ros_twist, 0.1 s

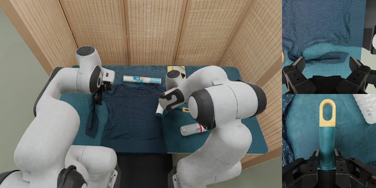R 424 -175 77, -4 -17 -98, -97 23 0, 25. L 331 250 316, 1 0 -100, -100 -1 -1, 85. Camera -149 13 1100, 54 3 -84, 6 -100 0

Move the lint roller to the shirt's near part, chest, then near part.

right_twist: {linear: {x: -0.013, y: 0.014, z: 0.001}, angular: {x: 0.00, y: 0.00, z: 0.00}}
right_gripper: {position: 0.000}
left_twist: {linear: {x: 0.000, y: 0.000, z: 0.000}, angular: {x: 0.00, y: 0.00, z: 0.00}}
left_gripper: {position: 0.085}
